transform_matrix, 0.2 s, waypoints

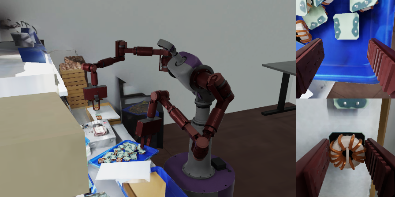R 725 -271 102, -1 0 -100, 100 5 -1, 32. L 552 307 68, 19 -1 -98, -87 -47 -16, 45. Base. Head 0 55. Camera 1024 1660 873, -32 -88 -34, -94 34 0
right matrix: -0.055 0.998 -0.007 0.725 0.999 0.055 0.000 -0.271 0.001 -0.007 -1.000 0.102; gripper: 0.032
left matrix: 0.458 -0.869 0.188 0.552 -0.884 -0.468 -0.008 0.307 0.095 -0.163 -0.982 0.068; gripper: 0.045
base: 0.000 0.000 0.000
head: -0.001 0.959

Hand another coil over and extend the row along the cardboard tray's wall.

right matrix: -0.057 0.998 -0.005 0.727 0.998 0.057 0.002 -0.265 0.002 -0.005 -1.000 0.099; gripper: 0.021
left matrix: 0.479 -0.869 0.126 0.557 -0.875 -0.484 -0.005 0.306 0.065 -0.108 -0.992 0.065; gripper: 0.044
head: 0.000 0.956
